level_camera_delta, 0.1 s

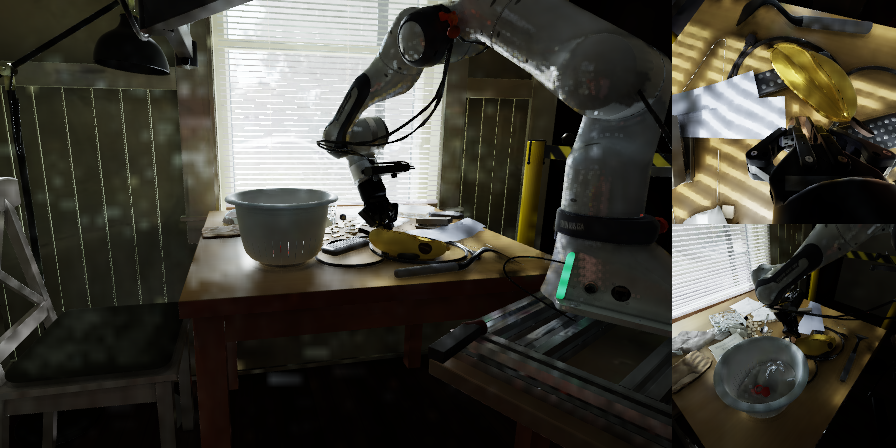R 149 292 1161, 32 84 -43, -83 4 -55, 17. Camera 322, 0 22 98, 100 -1 0

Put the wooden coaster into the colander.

R495504504500497505499
